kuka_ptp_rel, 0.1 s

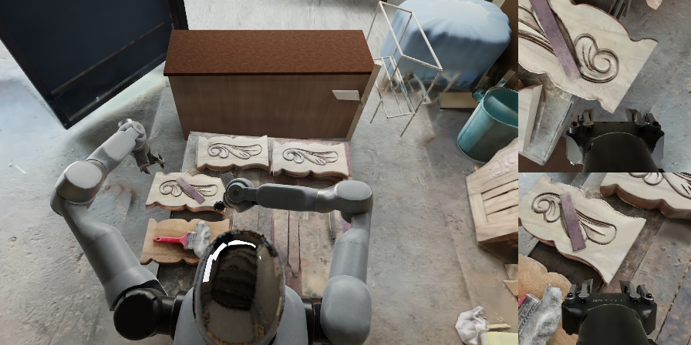R joints 15 77 -71 92 137 -29 55, 473 127 67, 28 27 -92, 50 -86 -10, 51. L joints 145 46 -69 -55 13 -46 32, 630 437 70, 16 -4 -99, -44 89 -11, 58. Camera -118 -22 1235, 55 1 -83, 6 -100 3

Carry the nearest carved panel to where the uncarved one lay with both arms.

R: PTP_REL {A1 -0.09, A2 0.11, A3 -0.15, A4 -0.15, A5 -0.03, A6 -0.07, A7 -0.02}
R: GRIP(51.9)
L: PTP_REL {A1 -0.03, A2 -0.01, A3 -0.01, A4 -0.02, A5 -0.05, A6 0.01, A7 0.06}
L: GRIP(58.9)
